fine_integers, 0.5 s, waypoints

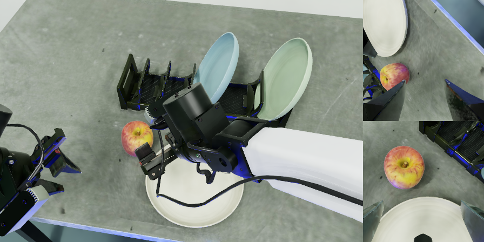R 291 43 94, 45 47 -76, 73 -68 1, 88. L 167 193 129, 37 -42 -83, -56 62 -56, 44. Camera -36 -38 614, 59 10 -80, 17 -99 0
29068,4341,9434,-24919,-10882,-9333,8780,16712,19294,12928,-10111,26324,-8067,4376

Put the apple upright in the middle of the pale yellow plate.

29560,8094,9057,-24599,-12158,-8157,8780,16713,19294,12927,-10117,26314,-8066,4432
